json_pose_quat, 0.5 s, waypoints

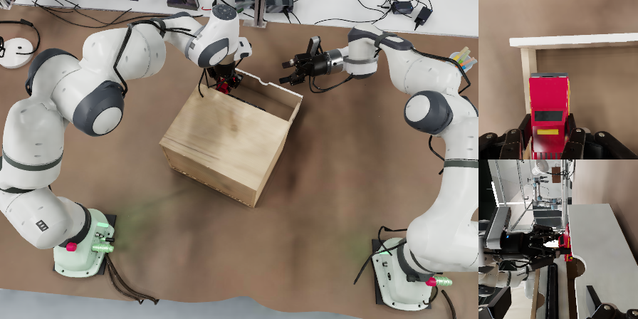R 607 -92 146, -35 94 0, -1 0 -100, 87. L 553 112 117, -1 3 -100, -37 -93 -3, 44. Camera -174 1 1164, 39 3 -92, 9 -100 1
{"right": {"position": [0.607, -0.092, 0.146], "rotation": [0.696, -0.695, -0.124, 0.129], "gripper": 0.087}, "left": {"position": [0.553, 0.112, 0.117], "rotation": [0.015, -0.982, 0.190, 0.006], "gripper": 0.044}}

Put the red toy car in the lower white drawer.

{"right": {"rotation": [0.696, -0.694, -0.126, 0.131]}, "left": {"position": [0.552, 0.064, 0.055], "rotation": [0.000, -0.982, 0.187, -0.001], "gripper": 0.004}}
